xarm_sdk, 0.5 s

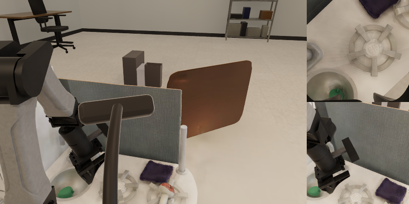R 264 60 81, 25 -22 -94, -66 -75 0, 63. Camera -190 -291 616, 86 23 -45, 25 -97 0
arm.set_servo_cartesian([263.8, 59.9, 80.6, -180.0, -19.2, -41.4])
arm.set_gripper_position(720)

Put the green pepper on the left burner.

arm.set_servo_cartesian([240.7, 167.5, 45.7, -181.3, -21.0, -47.9])
arm.set_gripper_position(715)
